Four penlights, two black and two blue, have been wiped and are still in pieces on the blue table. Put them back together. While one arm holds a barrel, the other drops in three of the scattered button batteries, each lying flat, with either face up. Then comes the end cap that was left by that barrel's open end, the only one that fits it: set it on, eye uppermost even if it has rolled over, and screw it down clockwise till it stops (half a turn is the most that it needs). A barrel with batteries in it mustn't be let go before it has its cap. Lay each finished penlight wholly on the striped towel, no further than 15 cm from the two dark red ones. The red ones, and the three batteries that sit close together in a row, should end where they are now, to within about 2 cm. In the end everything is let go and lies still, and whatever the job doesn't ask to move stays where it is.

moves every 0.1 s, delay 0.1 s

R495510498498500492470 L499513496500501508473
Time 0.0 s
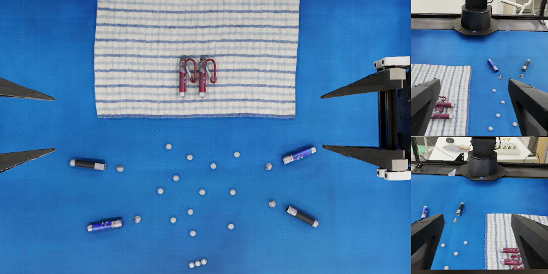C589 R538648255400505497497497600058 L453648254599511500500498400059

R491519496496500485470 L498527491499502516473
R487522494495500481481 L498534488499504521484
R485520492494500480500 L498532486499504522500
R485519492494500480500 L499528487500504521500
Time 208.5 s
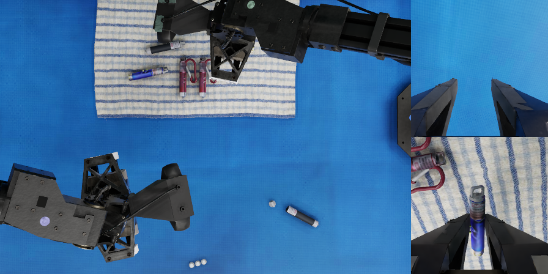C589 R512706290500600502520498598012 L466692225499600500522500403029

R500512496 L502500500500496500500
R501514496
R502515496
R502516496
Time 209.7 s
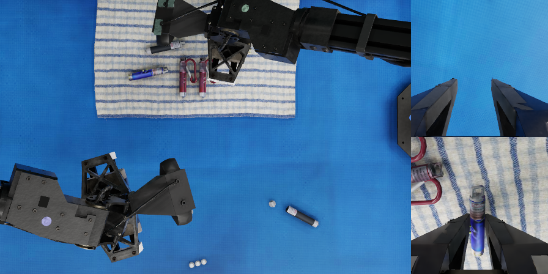C589 R511711290501600501519499598012 L466692225499600500528500404029

R501502498
hold
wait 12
R500500501500500500514
R500499501500500500512
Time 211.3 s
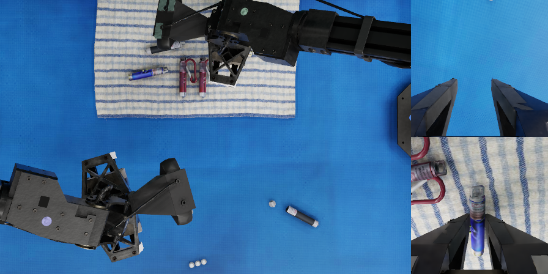C589 R512711289502600501519499598012 L466692225499600500528500404029

R500500501500500500510
hold
R499487499
R500475499
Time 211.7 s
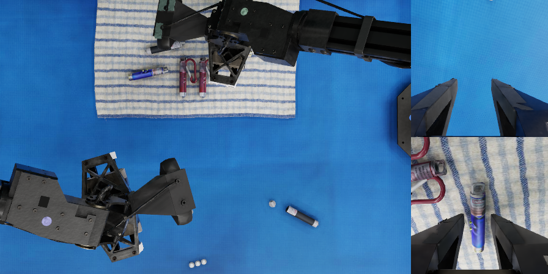C589 R512711289502600501519499598022 L466692225499600500528500404029

R503470487501501501510
R505468475501503503510
R505476473501503503506
R509487469500503502500
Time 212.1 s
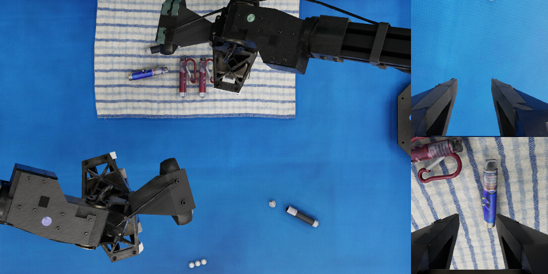C589 R514705284503600501521498598031 L466692225499600500528500404029

R512493467500504502500
R513495462500504502500
R509495472500503502500
R509496471500503502500
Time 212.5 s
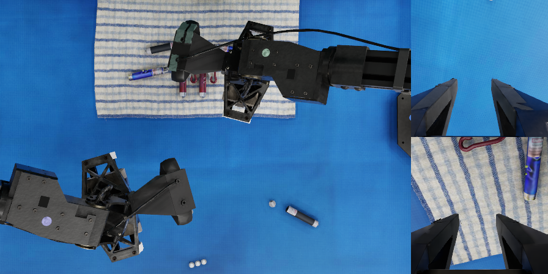C589 R519703273503600501525498597031 L466692225499600500528500404029

R511496468501504502500
R513497463501504501500
R509497471
R510497472500502501500
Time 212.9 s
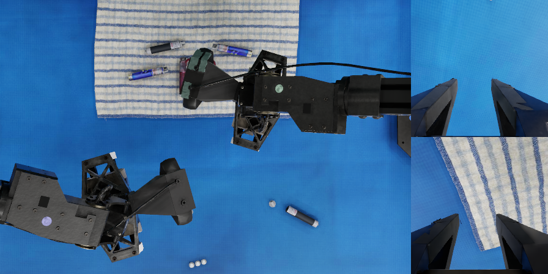C589 R523704262503600502529497596031 L466692225499600500528500404029

R512498470500504502500
R514499463500505502500
R510498471
R510498471500502501500
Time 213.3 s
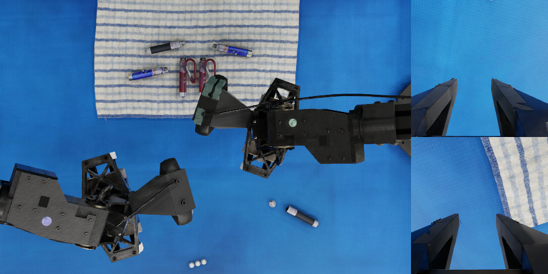C589 R528704251502600502533497594031 L466692225499600500528500404029

R511498469500504501500
R513499463500505501500
R510499472
R510499472500502501500
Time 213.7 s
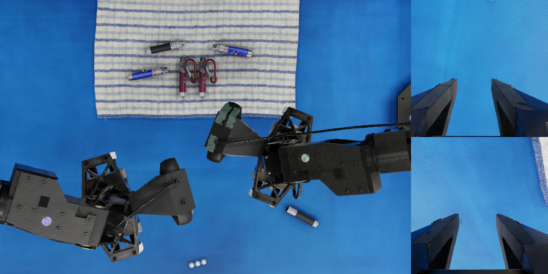C589 R532704241502600503537497593031 L466692225499600500528500404029

R512500470500504501500
R515500463500504501500
R511499472
R511499473500502501500
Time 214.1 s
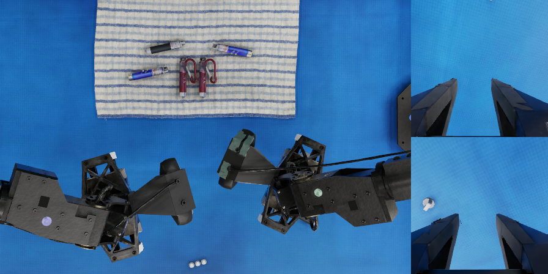C589 R536704230502600503541497591031 L466692225499600500528500404029

R511500470499504501500
R514501463500505500500
R511500472
R508512479 L510510499500493500500
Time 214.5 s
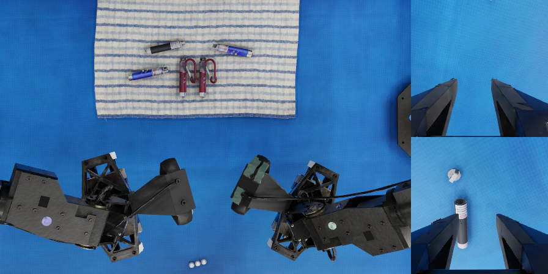C589 R541705219502600503545497589031 L466692225499600500528500404029

R504523483500502501500 L521519499500486500500
R502526488 L530525499500481500500
R504525494 L533526500500480500500
R502516500 L531526500500482499500
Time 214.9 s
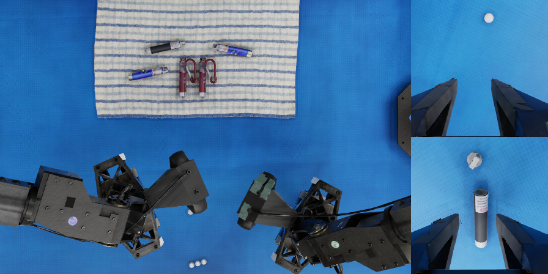C589 R542710214500600502547498588031 L472699225499600500543501410029

R501510502 L526523500500485499500
R501505503 L520517500500489499500
R502504503 L513515501500494499500
R502504502 L508513501
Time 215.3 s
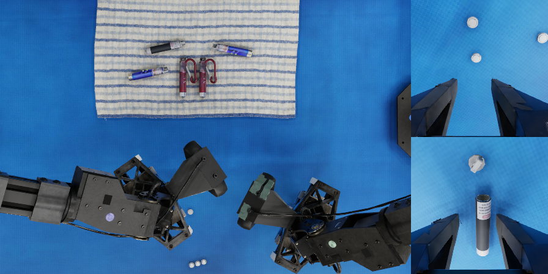C589 R542713213500600502547498588031 L479707224499600500558501418029

R501503502 L505512501
R501503502 L503510502
L503507502
L502507502
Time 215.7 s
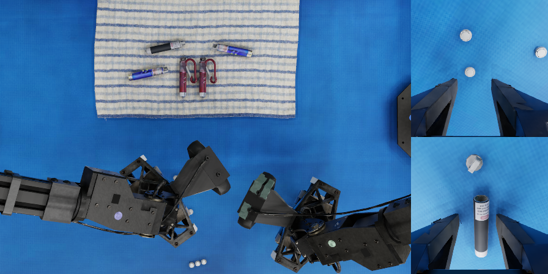C589 R543713214501600502547498588031 L481711224500600500559500419029

L501507503
L500508502
L499508502
L499506503
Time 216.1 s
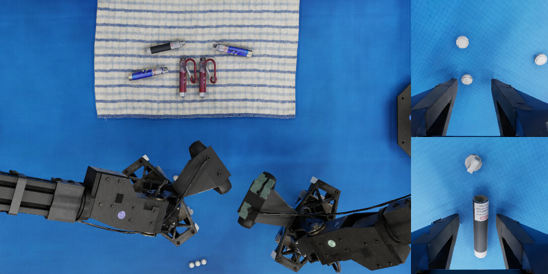C589 R543714214501600502547497588031 L482714224500600500559500419029

L498504503
L498502503
L499501503
L498501502
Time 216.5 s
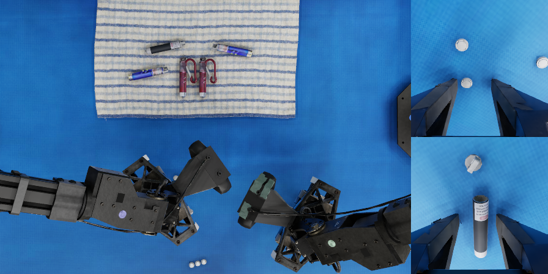C589 R543714214501600502547497588031 L482715224500600500559500419029

L499501503
L498501503
L498501503
L498498504
L497496506
L498498506
L498501505
L498501503
L499500503
L498501504
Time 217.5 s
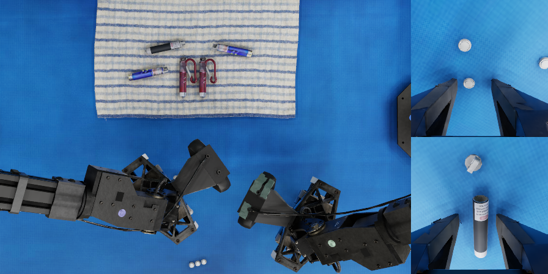C589 R543714214501600502547497588031 L481715225500600500559500419029

L498501504
L498501504
L499500504
L498501504
L498500503
L498501504
L498501504
L498501503
R500500500500500500468 L498501504500499501478
R500500500500500500468 L498501504500500501478
R500500500500500500482 L499501504500500501488
R500500500500500500490 L498501503
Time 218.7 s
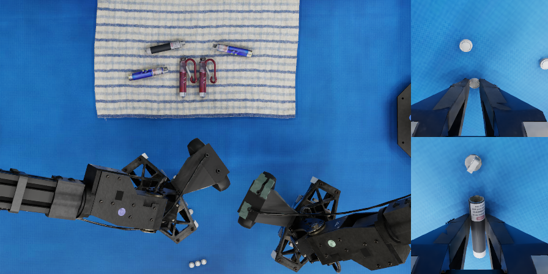C589 R543714214501600502547497588011 L481715225500600499559499419007

R500500500500500499490 L499501503
R500500501500500499490 L499501503
R498487501504500507490 L499501503
R496475502508500514490 L499501503
R493471501506498517490 L499501503
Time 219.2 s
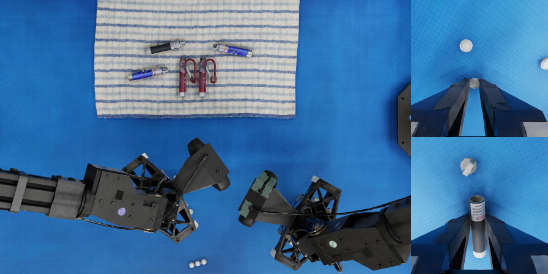C589 R542712215497600506549496587011 L481715225500600499559499419007

R492473499503496517490 L500500503
R489480501496494516490 L498501502
R489485501490491516490 L500500503
R488488501487489517490 L499500502
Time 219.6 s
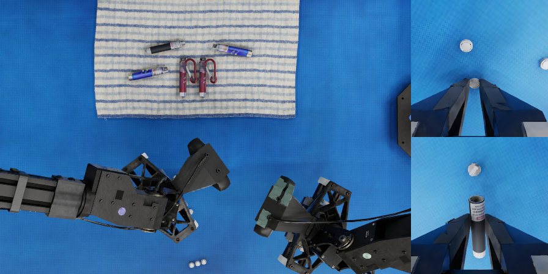C589 R540706215479598506545504589011 L481715225500600499559499419007

R487489503486490518490 L499501502
R485489503487491519490 L499500502
R484489503489491520490 L499501503
R483490504491491521490 L499501502
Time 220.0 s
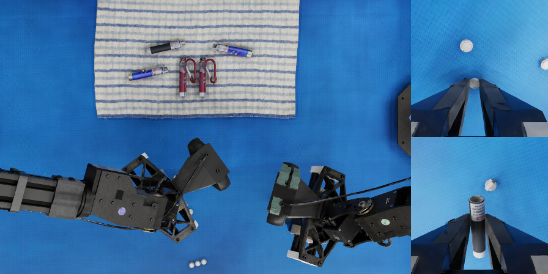C589 R536704216461591488530525592011 L481715225500600499559499419007

R481489505492491522490 L499501502
R482490505494491522490 L499500502
R481491506496492523490 L499501502
R481491506497493524490 L501490503
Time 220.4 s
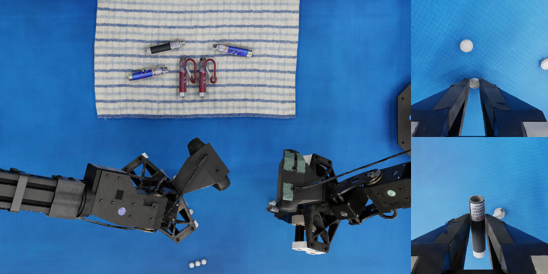C589 R531702217443578474511539592011 L481715225500600499559499419007

R480492506498495524490 L502478502
R481496508500496522490 L508469501500503499500
R481496508502495523490 L516460496499506497500
R481497508504496523490 L522459494499509496500
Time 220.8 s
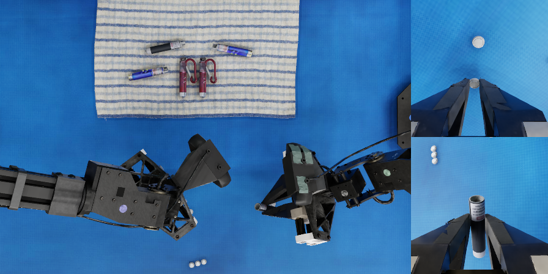C589 R525700219426559467492541591011 L481711227496600501558503419007

R482497508505497523490 L525460495499510496500
R482498509506498522490 L526462495499511496500
R483498509507499522490 L526466495499511497500
R483498510508500522490 L526469496499511498500
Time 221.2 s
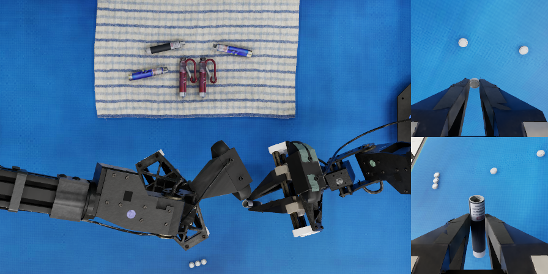C589 R519700221415540465477531592011 L488700226497600500548502412007

R484499509508501522490 L525470496499511498500
R483497509509502523490 L526471496499511498500
R482496508509502523490 L527472495499511498500
R487494505505502516490 L519480495499507498500
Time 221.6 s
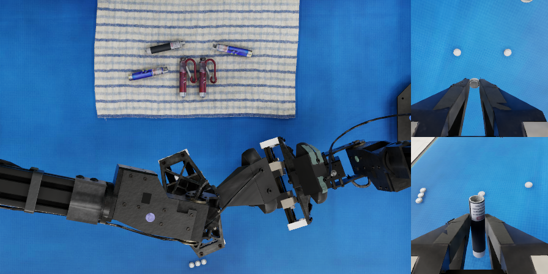C589 R514701223408521468470515594011 L495692226497600500536501407007

R487494506505503514490 L520487496499505498500
R488495506505503514490 L522491495499504497500
R488495505506502515490 L523492495499504497500
R491494504503502511490 L516492496499503497500
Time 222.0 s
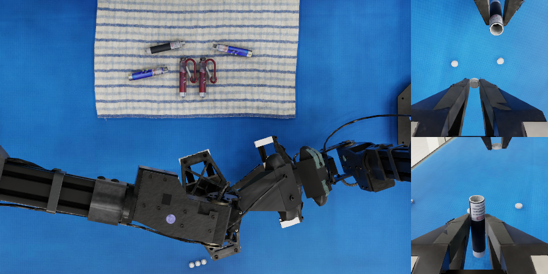C589 R510701224405508470470503595011 L502690226497600500530501405007

R495495503501502506490 L513494496
R497495502500501503490 L513496496
R497496502 L513496495
R498496501 L512497496
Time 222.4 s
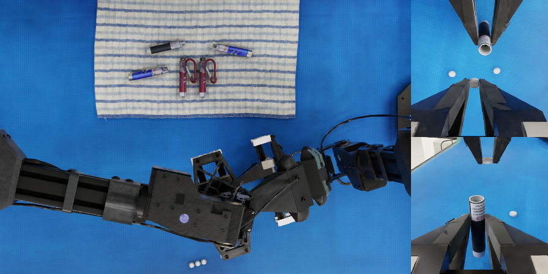C589 R509700225404503471471501596011 L505691226497600500529501404007

R497495502 L511496496
R498497502 L511496495
R499498501 L511495496
R499498501 L509494496
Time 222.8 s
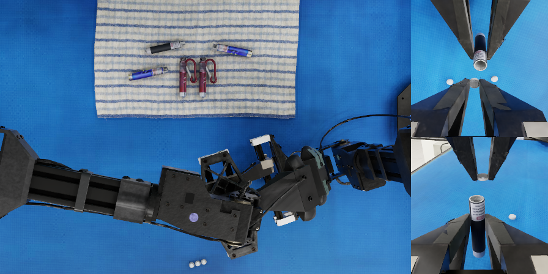C589 R509700225404502471471500596011 L508692226497600500529501404007

L506492496
L505490496
L505491495
L504491495
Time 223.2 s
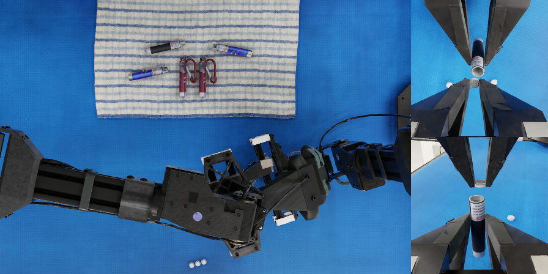C589 R508700225404501471471500596011 L509693226497600500529501404007

L504491495
L503493496
L502494497
L501496497
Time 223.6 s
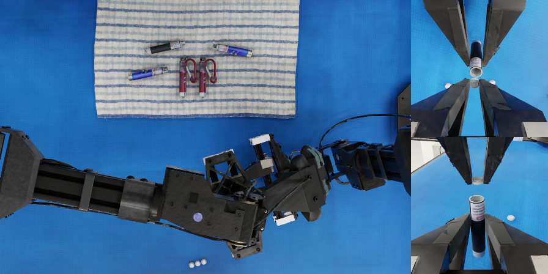C589 R508700225404501471471500596011 L509691226498600500529500404007

L500496497
L500496498
L500496498
L500496498
L500497499
L500496499
L500498499
L500498500
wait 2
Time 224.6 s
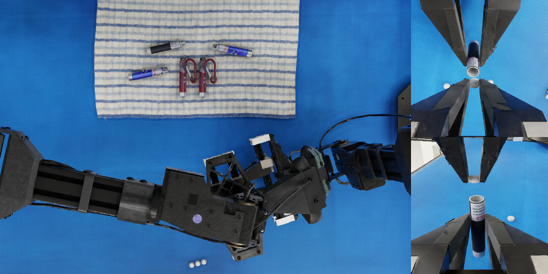C589 R508699225404501471471500596011 L510691225499600500528500404007

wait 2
L500503501
L500505501
L500508502
L499511503
L498510503
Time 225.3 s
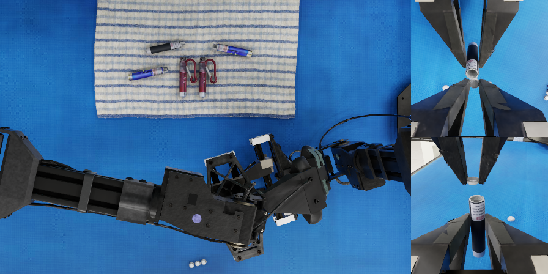C589 R508699225404501471471500596011 L510691225500600499528499404007

L498507503
L498506502
L498505503
L499505502
L498505503
L498504501
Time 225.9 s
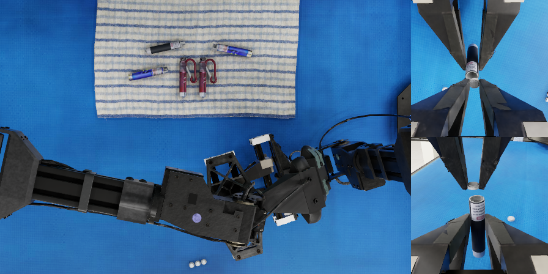C589 R508699225404501471471500596011 L510692225500600499528499404007

L499504501
L500502502
L500502501
L500502502
L500502502
L501501502
hold
L501503502
L500504501
L500504502
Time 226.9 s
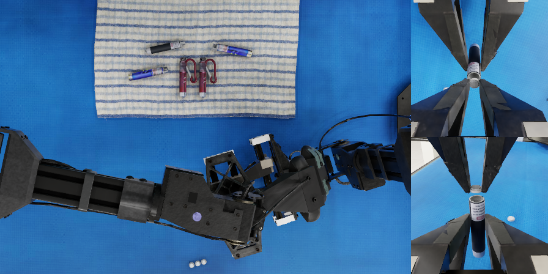C589 R508699225404501471471500596011 L510693226500600499528499404007

L500503502
L500502500
hold
L500502500
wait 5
L500502500
hold
hold
hold
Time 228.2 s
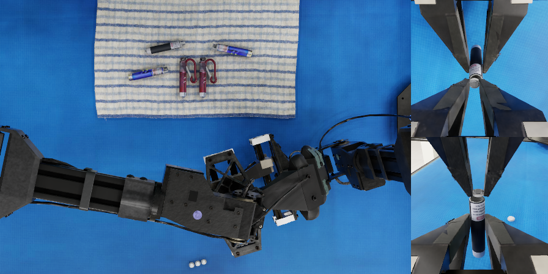C589 R508699225404501471471500596011 L510694226499600499528500404007

hold
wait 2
L500500500500499500521
L501499500500499500521
L500499499500500500514
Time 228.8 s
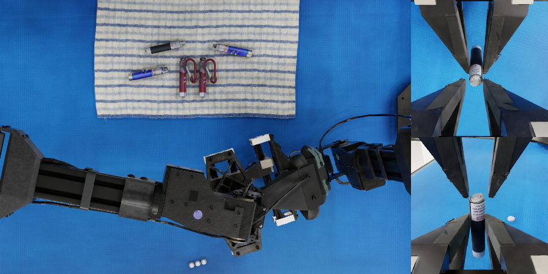C589 R508699225404501471471500596011 L510694226499600499528500404020

hold
L491490502
L482481504
L471487507
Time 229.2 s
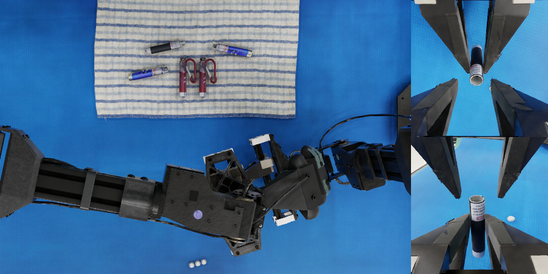C589 R508699225404501471471500596011 L508693227498600500528500404028

L466497510
L464508510
L469518508
L475527508
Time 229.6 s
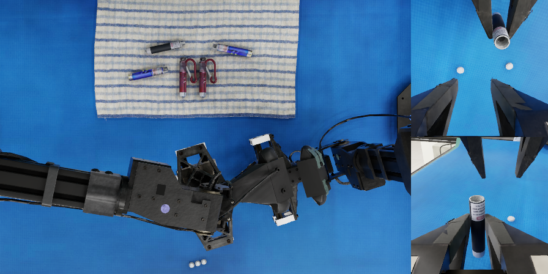C589 R508699225404501471471500596011 L498695229498600500528500404028

L479530507
L485521505
L488517503
L490515502
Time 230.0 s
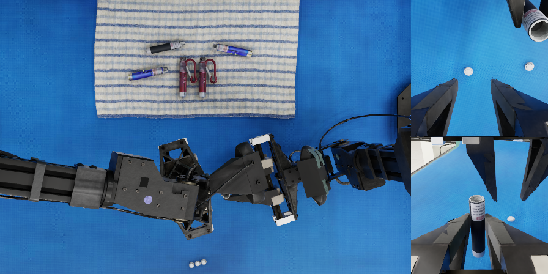C589 R508699225404501471471500596011 L492705230499600500528500404028

L491514503
L492512503
L493509502
L495508502
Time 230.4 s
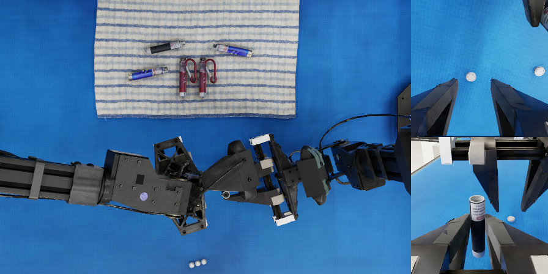C589 R508699225404501471471500596011 L490710231500600500529500404028

L496507501
L496509501
L495512501
L494513502
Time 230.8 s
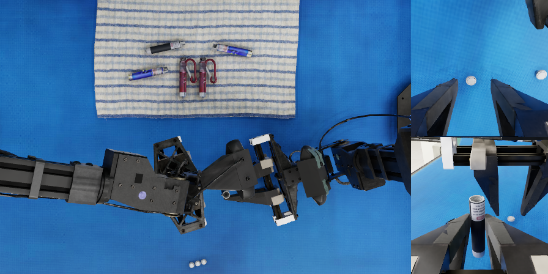C589 R508699225404501471471500596011 L490711231501600499529499404028

L494512502
L494510502
L495507501
L494506502
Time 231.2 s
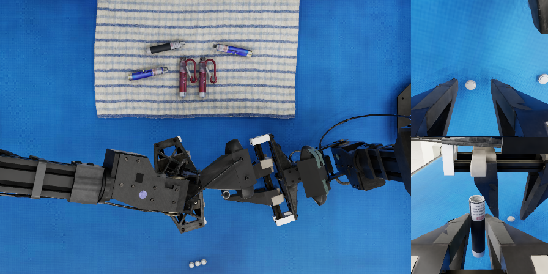C589 R508699225404501471471500596011 L490713231501600499529499404028

L494506502
L494507501
L497505501
L497503501
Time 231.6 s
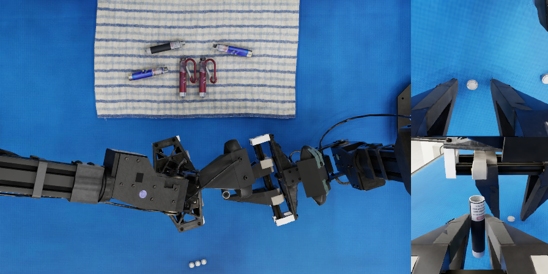C589 R508699225404501471471500596011 L489714231500600499528499404028

L499501501
hold
hold
hold
L500500500500499500479
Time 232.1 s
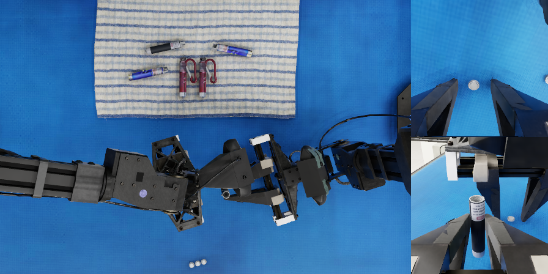C589 R508699225404501471471500596011 L488714231499600499528500404028

L500499500501500500479
L500500500501500500489
hold
hold
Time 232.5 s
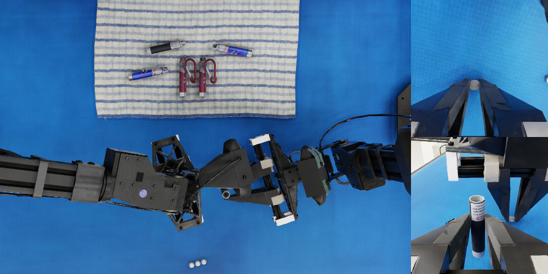C589 R508699225404501471471500596011 L488714231499600500528500404007

hold
L505478498
L508456496
L520440493
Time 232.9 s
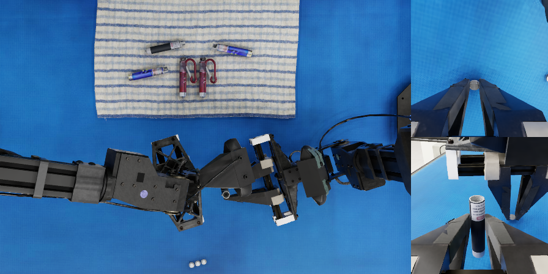C589 R508699225404501471471500596011 L488712232497600501529501404007

L531431491499500497500
L538438489499500497500
L541450488
L532474490
